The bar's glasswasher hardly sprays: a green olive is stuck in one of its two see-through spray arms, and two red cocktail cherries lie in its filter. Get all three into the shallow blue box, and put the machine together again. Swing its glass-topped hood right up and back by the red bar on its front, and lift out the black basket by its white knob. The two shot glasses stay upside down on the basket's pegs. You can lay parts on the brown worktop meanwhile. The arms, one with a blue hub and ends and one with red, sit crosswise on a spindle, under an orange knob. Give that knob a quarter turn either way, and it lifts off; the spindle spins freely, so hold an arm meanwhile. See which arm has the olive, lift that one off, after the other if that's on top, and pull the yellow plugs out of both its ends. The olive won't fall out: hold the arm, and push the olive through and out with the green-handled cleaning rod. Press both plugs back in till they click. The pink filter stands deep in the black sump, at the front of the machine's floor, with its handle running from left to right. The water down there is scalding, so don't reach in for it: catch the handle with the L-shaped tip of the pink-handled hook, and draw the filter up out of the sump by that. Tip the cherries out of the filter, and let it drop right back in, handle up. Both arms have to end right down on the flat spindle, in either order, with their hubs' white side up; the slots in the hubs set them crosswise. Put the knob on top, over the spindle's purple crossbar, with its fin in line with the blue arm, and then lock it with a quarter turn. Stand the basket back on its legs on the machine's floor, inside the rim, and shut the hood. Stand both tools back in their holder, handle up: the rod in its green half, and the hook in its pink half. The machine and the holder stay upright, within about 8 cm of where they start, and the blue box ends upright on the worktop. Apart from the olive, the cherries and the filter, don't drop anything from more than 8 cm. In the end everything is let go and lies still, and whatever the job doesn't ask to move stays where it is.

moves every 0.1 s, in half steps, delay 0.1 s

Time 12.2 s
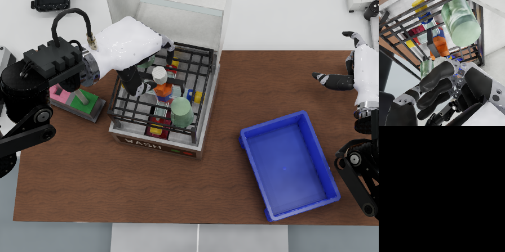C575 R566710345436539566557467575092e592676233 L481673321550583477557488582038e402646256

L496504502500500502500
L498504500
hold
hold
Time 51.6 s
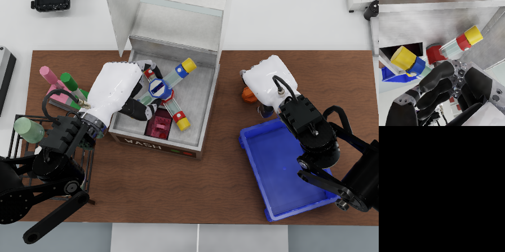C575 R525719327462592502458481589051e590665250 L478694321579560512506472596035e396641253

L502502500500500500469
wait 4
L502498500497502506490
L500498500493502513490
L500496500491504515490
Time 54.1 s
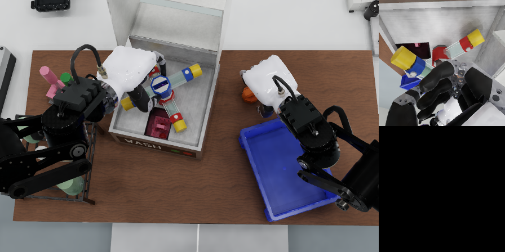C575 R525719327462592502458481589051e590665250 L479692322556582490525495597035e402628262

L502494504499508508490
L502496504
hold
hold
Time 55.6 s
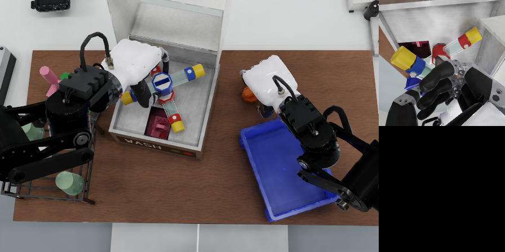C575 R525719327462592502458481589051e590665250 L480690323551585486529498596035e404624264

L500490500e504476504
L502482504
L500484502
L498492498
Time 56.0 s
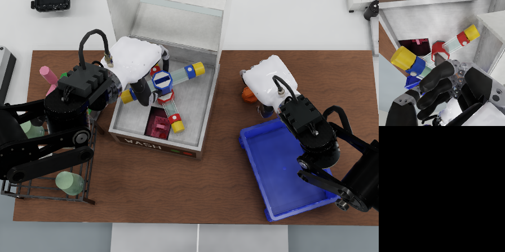C575 R525719327462592502458481589051e590665250 L480688323551585487529498596035e405621264

L498490500
L498490500
L498488500e504480500
L498488500e504476502
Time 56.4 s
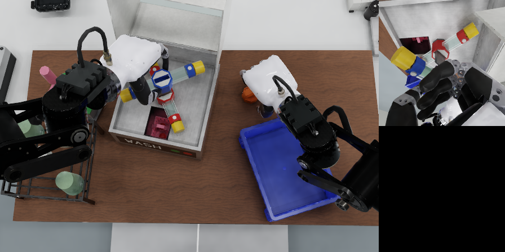C575 R525719327462592502458481589051e590665250 L480687323551585486529498596035e405620264

L502486504
L500494500
hold
hold
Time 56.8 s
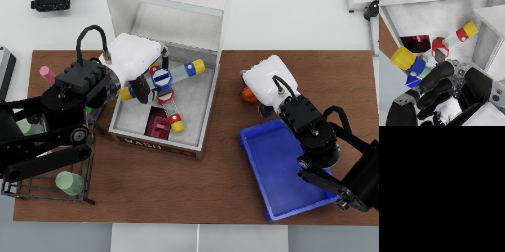C575 R525719327462592502458481589051e590665250 L480685323551585487530497596035e405617264

hold
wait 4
R497482488498502502492 L494504472500504500490
R494462476497504506492 L489506443500510498490
R488468459497506510500 L484518433498514498490
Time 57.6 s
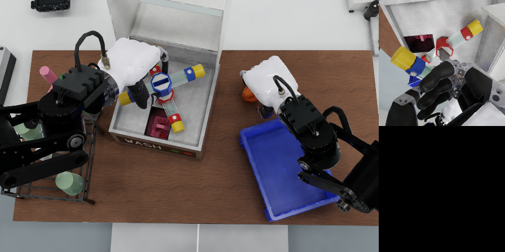C575 R525717325461592501460481590050e591665249 L480685319551585485532497595035e403617262

R485482447495506512500 L484528435498518498490
R485494449495504510500 L489526449500514498490
R488498451495504510500 L492530451500512498490
R483502441493506513500e500536456 L495538442500514498490
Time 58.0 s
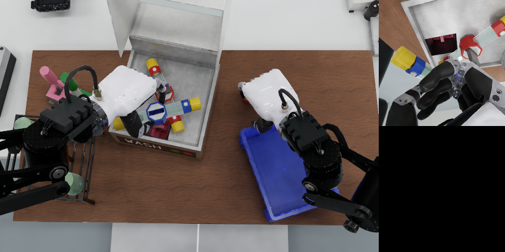C575 R522713315453589501465481592049e593667244 L478690307550584480543497590035e397618258

R483504439493506513500e496542450 L495542440498514496490
R474508434491504513500 L499544442498510498490
R474510434491502511500 L499548442498506500490
R472508434491500511500 L503546440498508498490
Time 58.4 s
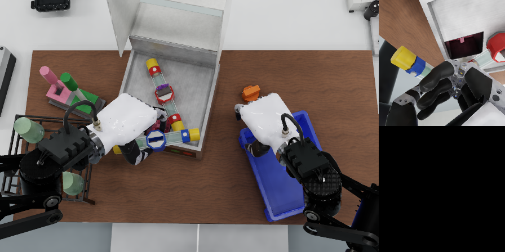C575 R518713303447585498470483594049e593674235 L477698296549584476550496586035e395621255

R470510436491500509500e480538452 L505550441498506498490
R466512437491498507500e469544448 L505552443
R464512439489498509500 L507552443498502500490
R463512445489496507500 L507556445
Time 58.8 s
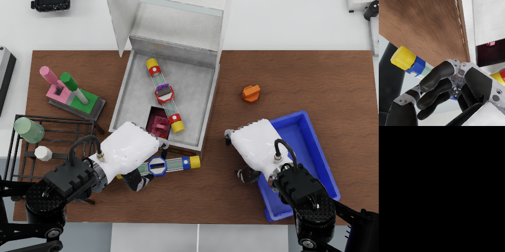C575 R513715291442581493470487594049e590680227 L477708285548584475553495585035e394628255

R459514447486494505500e463530467 L507560447496498500490
R460512451488494505500e457534464 L506558453496496502490
R463512463488496505500 L507550463498496502490
R467512473490496503500 L506544473e505552486
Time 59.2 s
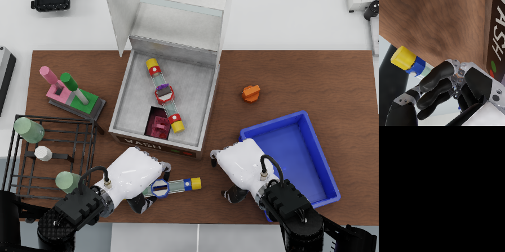C575 R506718281440579485467494594049e584685221 L477719276548584476551496586035e396636255

R472512478492496501500e466518483 L506538477498498500490e500548480
R476510482494496501500e466518479 L500536478
R481512488494498503500 L503526486498498502490
R487514493 L503520494
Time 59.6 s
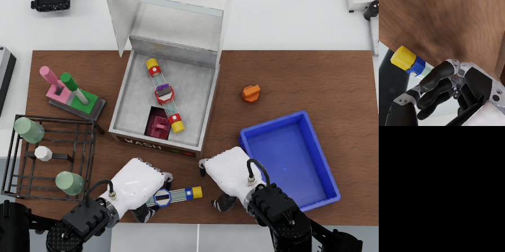C575 R501720277441578479464498593049e578688219 L478725273547585476549497587035e397644252

R492514495496498500500 L503516494e496524482
R492512495 L502514496e492524479
R492510497e487506489 L495518490
R492508499e489506487 L498512496
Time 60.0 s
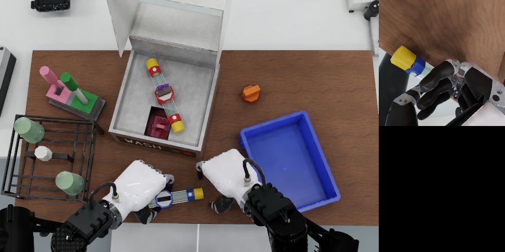C575 R500723277441577477464500593049e577688219 L478728272547585476549497587035e397648250

R496510496 L502508498
R498512498 L504508498e497516484
R498508498 L504506498e494518480
R500504498 L497508492
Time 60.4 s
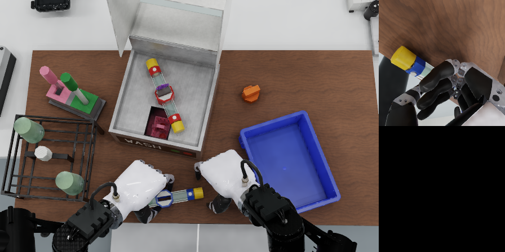C575 R499724276440577477464500593049e576689218 L479729273547585477549496587035e396649249

L498504496
hold
hold
R496512496
R493520495
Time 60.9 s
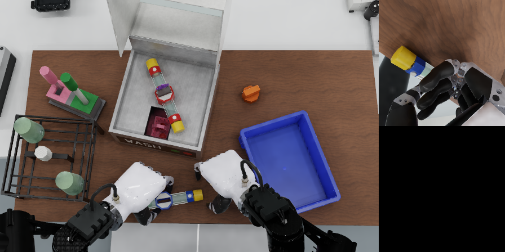C575 R499725276440577477464500593049e576689218 L478730272547585476549497587035e396650247

R493520495 L500502500
R494516497 Le495512484
R494510497 Le494514480
R494508497500498502500 L495508492
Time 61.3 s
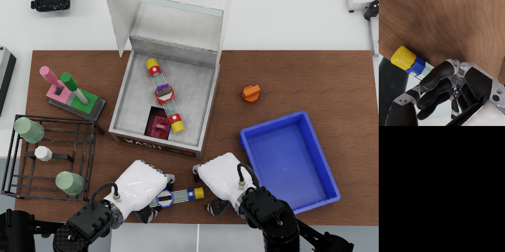C575 R498728276441577477464500593049e576689217 L479730273547585477549496587035e395651246

R494508499 L498504496
R498510498
R496510498
R496510496 Le494512482
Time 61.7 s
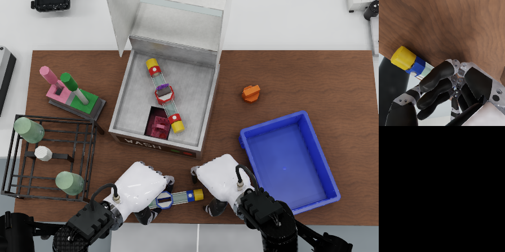C575 R497730275440577477463499593049e576689217 L478730272547585476549497587035e395652245

R496506496498500500460 Le494512482
R496502498498500502460 L497506492
R496498500500500502481
R496498500500500502481
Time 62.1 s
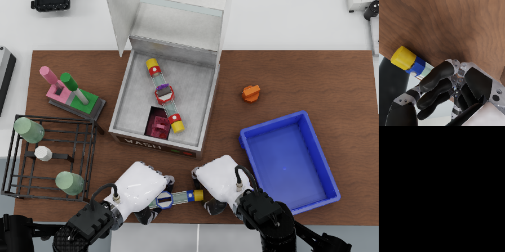C575 R497731275440577476463500593023e576689217 L478730272547585476549497587035e394653243

R496498498500500500481
R496498498
R496498498
R496498498
R496498498
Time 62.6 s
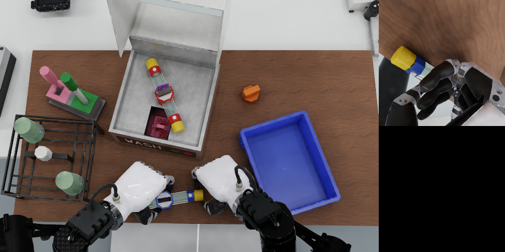C575 R497731275441577477463500593023e576689217 L478730272547585476549497587035e394653243

R496498498
R496498500
R496498500
R496498498
R504498500
R512498501
R516500503
R519500506 L496502500
R519502506
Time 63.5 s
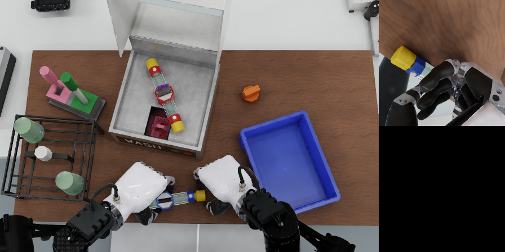C575 R498731275440576476463500593023e578689217 L479730272548585476549497587035e394653243

R516502505
R516502505
R516502505
R512502505
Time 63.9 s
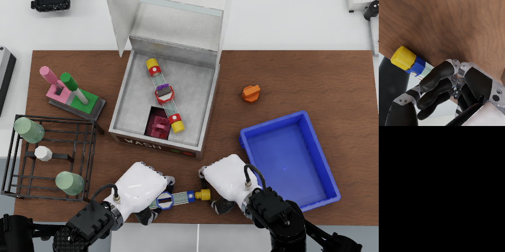C575 R501731276440576476463500593023e580688216 L479730272548585476549497587035e394653243

R506500503
hold
R504500502
R504500502
R504500504
R504500504
R504502504
R504502504
R504500504
R504500504
R504500504
R504500504
R504500504
R504500504
hold
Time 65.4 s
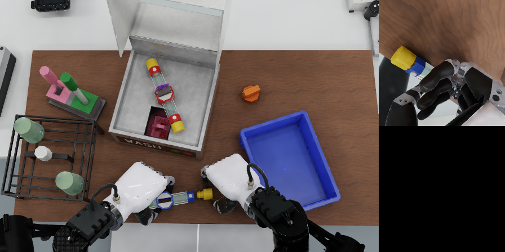C575 R502731276440576476463500593023e580688216 L479730272548585476549497587035e394653243

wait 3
R500500500500500500526
R500500500500500500526
R500500500500500500519
R500500500500500500506
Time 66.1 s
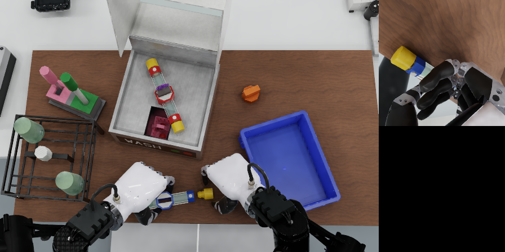C575 R502731276440577476463500593038e581688216 L479730272548585476549497587035e394653243

hold
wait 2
R500476498500498500500
R502452498
R510444499504488498508
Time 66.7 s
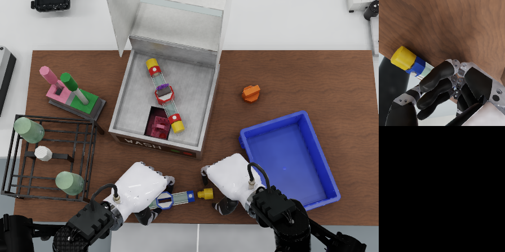C575 R502728276441577475462501593039e581687217 L479730272548585476549497587035e394653242

R516448495506478495508 Le497510484
R523458492507472491511 L503496492500510500490e493504487
R525464490507470491509 L512492479498522498490
R522474494505476493507 L522492480500524500490
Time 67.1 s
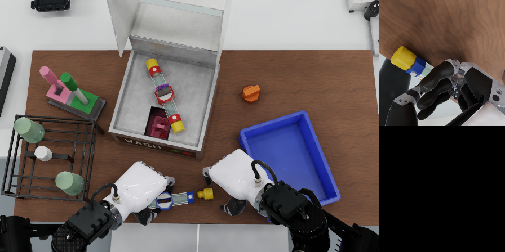C575 R506719273448580469447499585048e586684221 L479730271546585474553497584035e394654241

R518482498504484496505 L531492489502520500490
R508492499502494498500 L542492494500514498490
Re518482519 L542492498500506496490
Re518480521 L540492498e516524499
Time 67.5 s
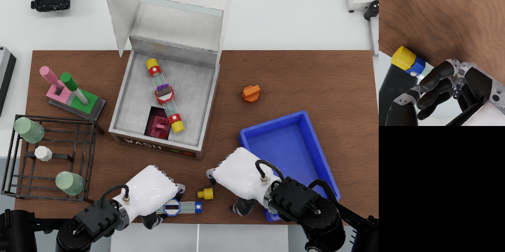C575 R508716273453581466440499580050e591680225 L483730268542585468562499578035e395654244

R504500502 L526494500502504498490e509520491
L521500492
L522500496
L524496498
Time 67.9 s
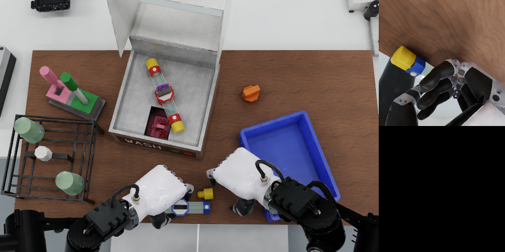C575 R508715273453582466440499580050e593678227 L487730268541585468563498577035e397657243

Re507490511 L520496498
Re509488513 L520496498
L516496499e505516490
L514500499e505518486
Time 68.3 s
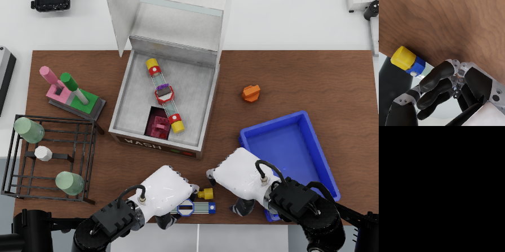C575 R508715273453582466440499580050e594677229 L490730269541585468563498577035e399659244

L513506493
L514502495
L508502495
L506502495
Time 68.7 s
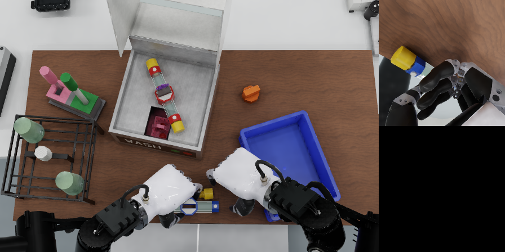C575 R508715273453582466440499580050e594677229 L491730269542585469563497577035e400661242

L504502496
L504502496
L504502496
L504502496
L504502496
L504502496
L504502496498502498527
L504502496498502498527
L501502494500502500518
L506498495500502500505
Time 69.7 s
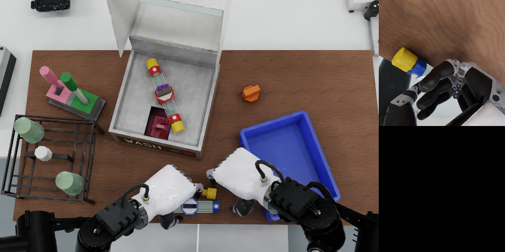C575 R508715273453582466440499580050e594677229 L491731269542585468564498577051e400661242

L506496497
L508494499
L508494501
L502468502502494496500
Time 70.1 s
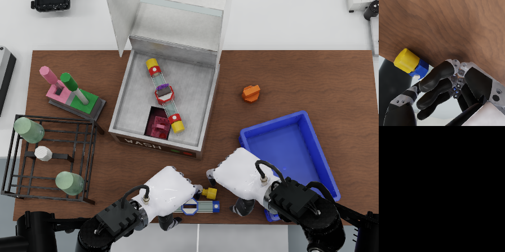C575 R508715273453582466440499580050e594677229 L491731268541585467564499577052e400661242

L496444500500488496500
L480450498498480498496
L468462499500472498500
R477512484506494495500 L460474498498468496495e474514436
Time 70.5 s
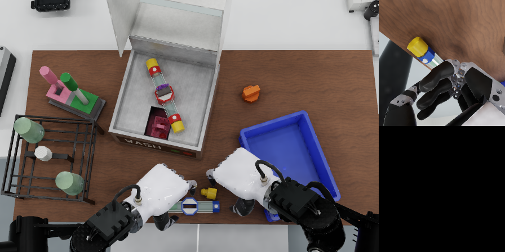C575 R508715273453582466440499580050e593677229 L488723269546585473554498584052e397660239

R453522470511488491500 L458484498498468496500e482538389
R451514468508488495500e471516511 L468502481494478499500
R457514486502490500500 L477512472490480497500
R460518500498490500500 L479500494496480496500
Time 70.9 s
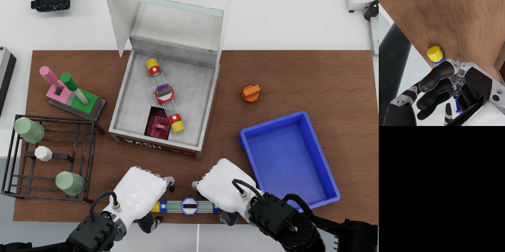C575 R501719269459585468435497576050e589679231 L479720270551585483536498593050e394664223

R462518499496490500500 L484508483494482497500
R468512501498494500500 L489504491498486496500e517520438
R480506502 L499502490498492496500
R486506501498498500500 L499504492498490496500
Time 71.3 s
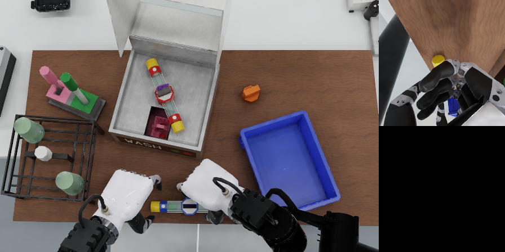C575 R495722268461585464431499572050e584680235 L475721270553584488524499597050e396668211

R488508501 L496504500500486496500
R488508501498496500500 L494506499500488496500e524518454
R490506501 L498506496498490498500e526516454
R492504503 L501508492496490496500
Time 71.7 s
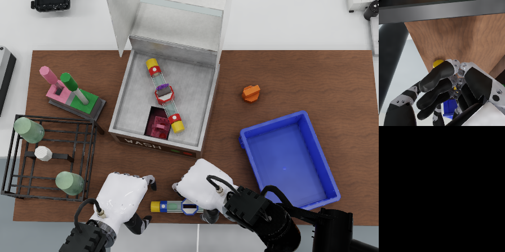C575 R493724269462584462430500571050e582681236 L472723270554584492516499599050e398670205

R492502499 L504502500500494496500
R496502498 L500502502502496498500
L500504502502494498500e527512465
L502506500500494498500e535516459
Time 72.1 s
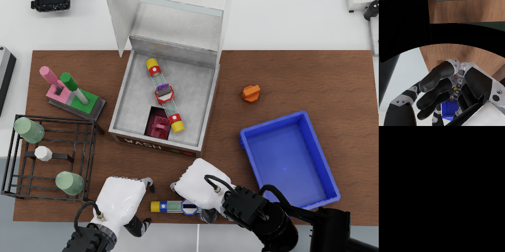C575 R492724269462584462429500571050e582681236 L471724270554584494512499599050e401671201

L509506491496496496500
L506498499
L504496504
L504496504
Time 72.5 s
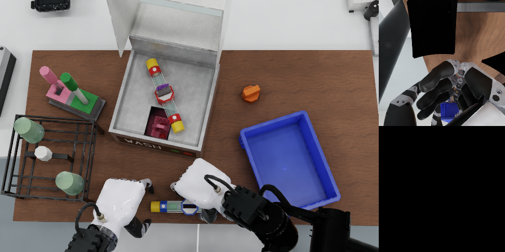C575 R492724269462584462429500571050e582681236 L472725269555583494509501600050e405673196

L504496504
L504496504
L504494504
L502496504
L500496502
L502496502
L502496502
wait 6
R500510500 L502510502
R500518500 L506518501
